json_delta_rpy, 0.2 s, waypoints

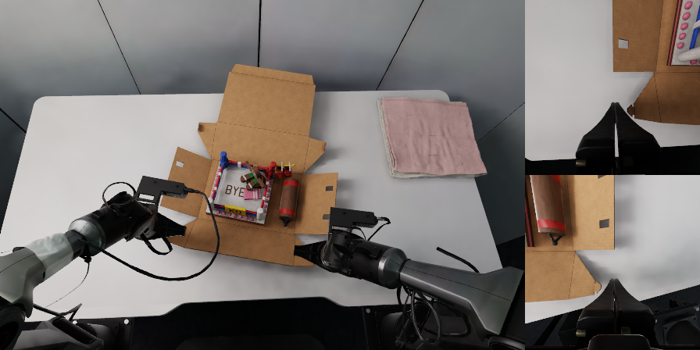R 157 -181 76, 16 -14 -98, -19 -98 11, 0. L 235 216 75, 20 7 -98, -18 -98 -11, 0. Camera 6 3 859, 41 -5 -91, -4 -100 3

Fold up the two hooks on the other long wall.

{"right": {"position": {"x": -2.2, "y": -2.2, "z": -1.7}, "rotation": {"roll": 0.1, "pitch": 0.0, "yaw": 0.2}}, "left": {"position": {"x": -2.5, "y": 0.0, "z": -1.0}, "rotation": {"roll": -0.5, "pitch": -0.3, "yaw": 0.0}}}
